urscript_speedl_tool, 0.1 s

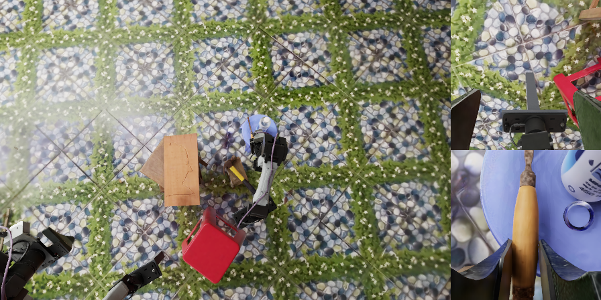R 174 1303 271, -18 62 77, 97 0 23, 24. L -568 797 -192, -21 89 41, 87 -2 49, 87. Camera 1483, 0 99 17, 100 0 0

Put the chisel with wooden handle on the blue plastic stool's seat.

speedl(in_tool([-0.021, -0.002, 0.030, -0.04, 0.07, -0.02]), a=5) # right
rq_move(255) # right
speedl(in_tool([0.000, 0.000, 0.000, 0.00, 0.00, 0.00]), a=5) # left
rq_move(0) # left
